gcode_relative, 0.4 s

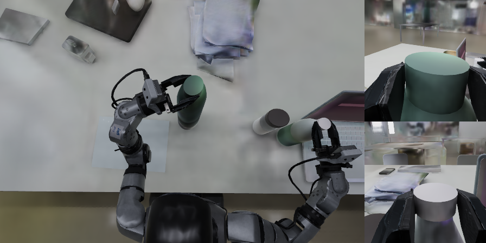R 272 -399 250, 99 12 10, 12 -99 -2, 35. L 336 -7 364, 36 -92 17, -93 -36 3, 51. Camera 146 7 850, 21 1 -98, 2 -100 -1

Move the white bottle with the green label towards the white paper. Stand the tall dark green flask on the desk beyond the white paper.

T1 G91 G1 X-0.3 Y0.6 Z0.6 A-0.1 B0.0 C-0.1 S0.0
T2 G91 G1 X-0.1 Y-0.2 Z-0.6 A-0.1 B0.1 C0.2 S9.9
